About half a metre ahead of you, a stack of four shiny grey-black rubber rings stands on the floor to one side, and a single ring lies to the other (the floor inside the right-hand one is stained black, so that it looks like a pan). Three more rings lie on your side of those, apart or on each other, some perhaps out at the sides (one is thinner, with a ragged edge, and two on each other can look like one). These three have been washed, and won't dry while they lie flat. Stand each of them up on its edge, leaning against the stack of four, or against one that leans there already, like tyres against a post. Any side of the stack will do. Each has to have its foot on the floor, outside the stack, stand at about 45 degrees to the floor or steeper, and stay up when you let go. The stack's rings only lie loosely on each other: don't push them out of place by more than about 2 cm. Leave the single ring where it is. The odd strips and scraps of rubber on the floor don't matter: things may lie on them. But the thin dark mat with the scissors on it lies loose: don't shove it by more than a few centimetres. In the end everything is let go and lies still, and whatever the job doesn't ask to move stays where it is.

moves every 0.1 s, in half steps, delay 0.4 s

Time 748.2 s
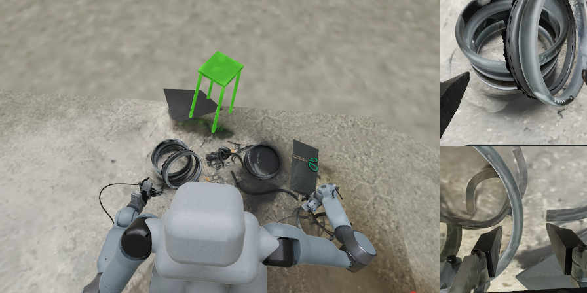C565 R648846305498600502437497577047e632715238 L421808336527560575594501466102e401724197

hold
R502512500498500500510
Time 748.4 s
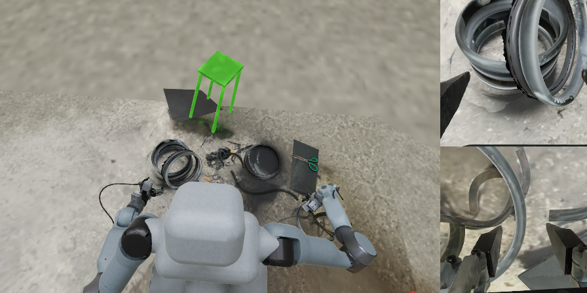C565 R648846305498600502437498577047e632715238 L421808336527560575594501466102e401724197

R502524500498500502510
R500544500500500502507
R504558497e488530528
R499558496e489526534
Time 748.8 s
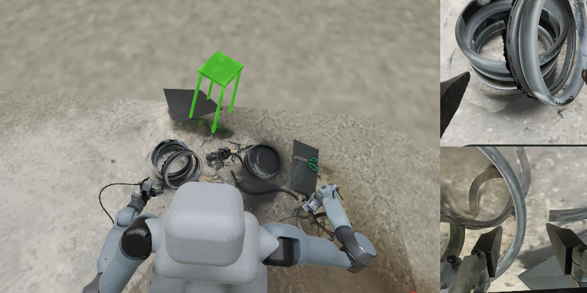C565 R648847305499600501436498577050e631716238 L421808336527560575594501466102e401724197

R508550497
R504534499498500500460
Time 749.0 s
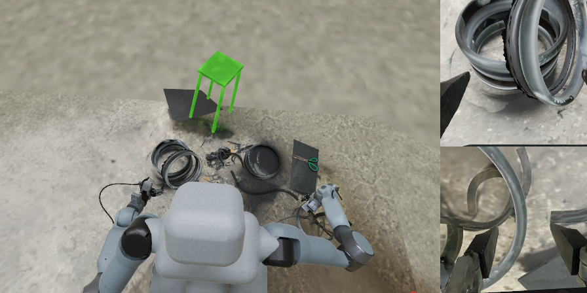C565 R648851305498600502436498577056e630719240 L421808336527560575594501466102e401724197

R500522500498500500460
R503508504500500500460
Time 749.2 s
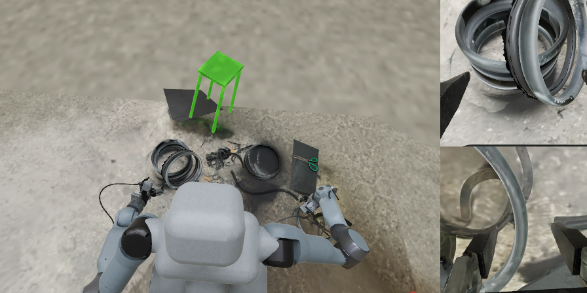C565 R648856305497600502436497577057e629721242 L421808336527560575594501466102e401724197

R498504502500500500473e503494510
R500480500505500505485e518468497
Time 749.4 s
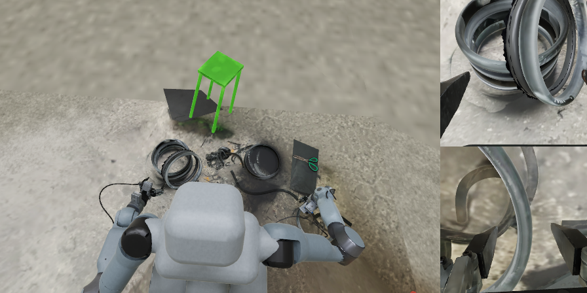C565 R648861304498600501436498577046e628724244 L421808336527560575594501466102e401724197

R498460500509500509486
R500430500516500514487
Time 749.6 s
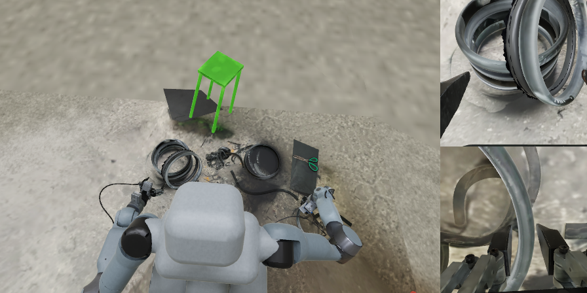C565 R648862305498600501436498577015e627725245 L421808336527560575594501466102e401724197

R494414501521498519487
R471412508519498515490
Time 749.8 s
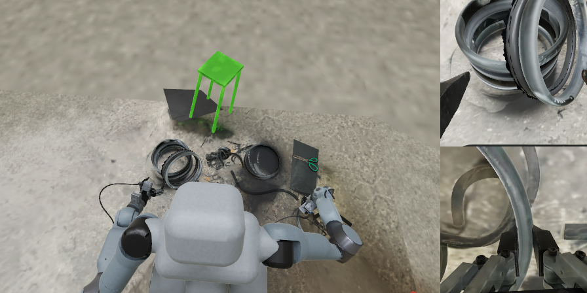C565 R648861305496600503436495577013e629722245 L421808336527560575594501466102e401724197

R441424513516498512490e527406490
R406432522514496514490e520416499
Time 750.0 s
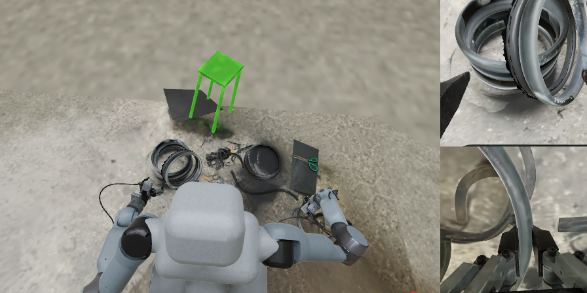C565 R648856305493600507437490577013e631717243 L421808336527560575594501466102e401724197

R397438518510494513490
R398440520510496513490
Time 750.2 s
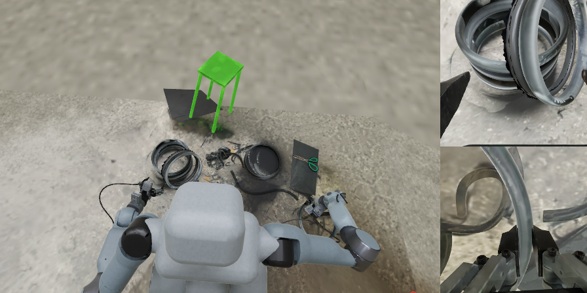C565 R648847305487598514438481576013e634708239 L421808336527560575594501466102e401724197

R402442521510496511490
R406442518510496511490
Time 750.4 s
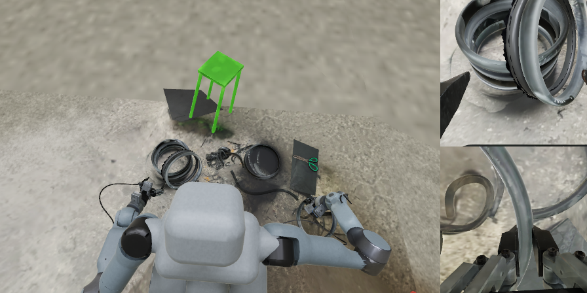C565 R639838308482596522439472574014e637697238 L421808336527560575594501466102e401724197

R404440521512496510490
R404442519512496510490
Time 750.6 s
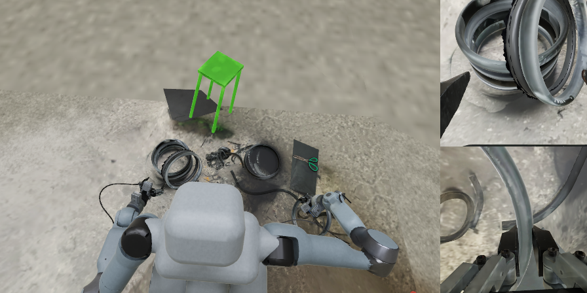C565 R632833310479595524439468573014e638691238 L421808336527560575594501466102e401724197

R404442519510496513490
R404442519510498513490
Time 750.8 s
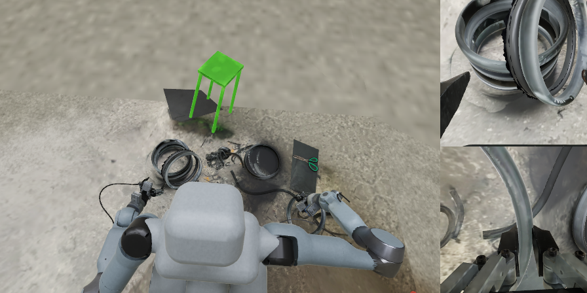C565 R621826313474592528440462570014e639684239 L421808336527560575594501466102e401724197

R406440520510498511490
R404440519510496511490
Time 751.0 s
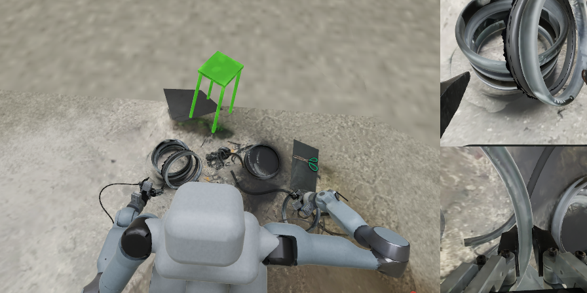C565 R612820315471590532441457568014e639679240 L421808336527560575594501466102e401724197

R407440524512496510490
R426450521509498509490
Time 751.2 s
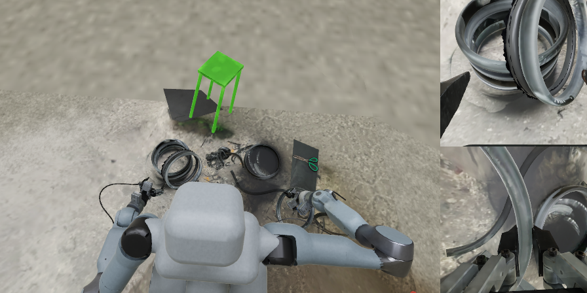C565 R603814317468588536442452566014e639675240 L421808336527560575594501466102e401724197

R444462517507498507490
R471478510505498503490
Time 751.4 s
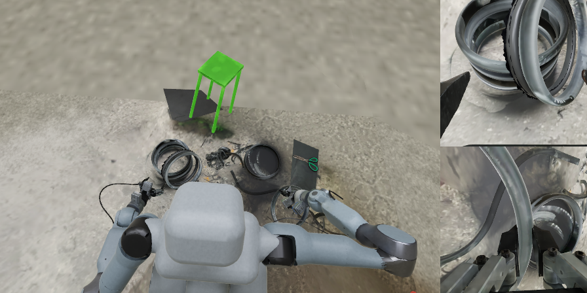C565 R594808319464585538443448564014e639672241 L421808336527560575594501466102e401724197

R489488508
R499494506
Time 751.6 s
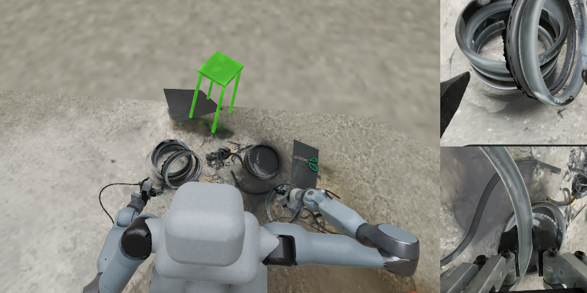C565 R588805320462584540444445562014e639671241 L421808336527560575594501466102e401724197

R499496508
R499496508
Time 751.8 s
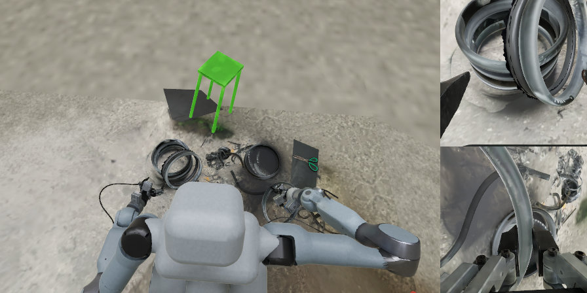C565 R583802321460582541445443561014e639670241 L421808336527560575594501466102e401724197

R499496504
hold
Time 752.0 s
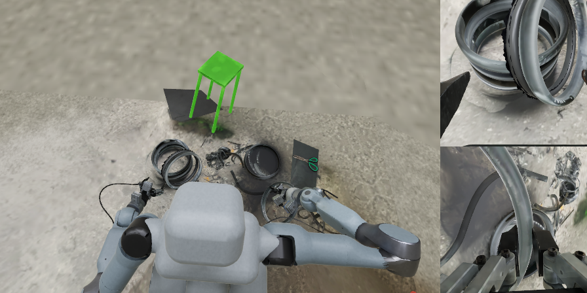C565 R583801321460582541445443561014e639670241 L421808336527560575594501466102e401724197

hold
hold
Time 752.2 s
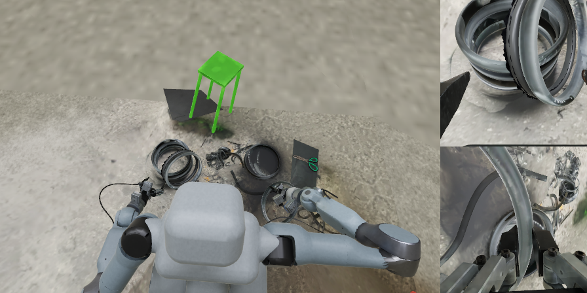C565 R583801322460582541445443561014e639670241 L421808336527560575594501466102e401724197

R490500503
R481500505502500502490
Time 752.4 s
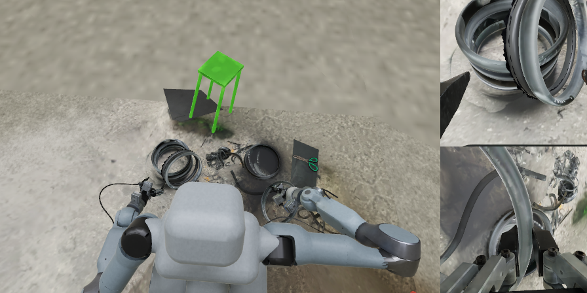C565 R583801322460582542445442560014e639670241 L421808336527560575594501466102e401724197

R453498513
R434500516505500503490
R428496519505500505490
R432496516505500505490
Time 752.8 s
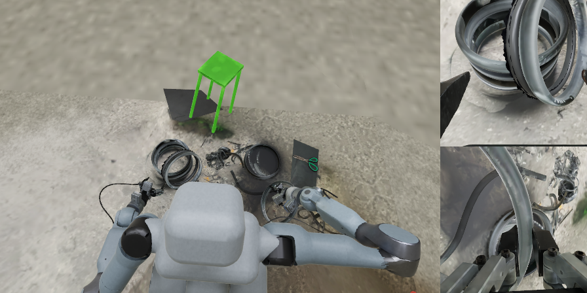C565 R582801322460582542445442560014e639671241 L421808336527560575594501466102e401724197

R432496520505500505490
R428496519505500505490
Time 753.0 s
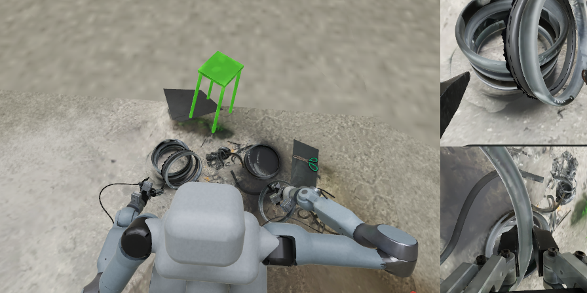C565 R575801324460581543446441560014e639676240 L421808336527560575594501466102e401724197

R428496519505500505490
R426494519505500505490
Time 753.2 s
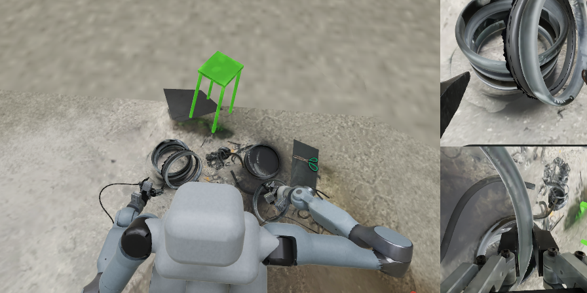C565 R569801326459579544447439559014e639682239 L421808336527560575594501466102e401724197

R428494521505500505490
R426496519505500505490
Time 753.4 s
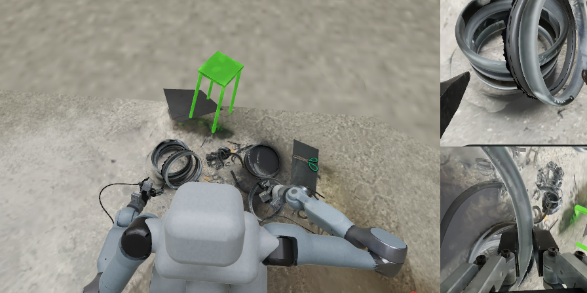C565 R564801327458579545448438559014e639687239 L421808336527560575594501466102e401724197

R426498517505500503490
R428496517505498505490
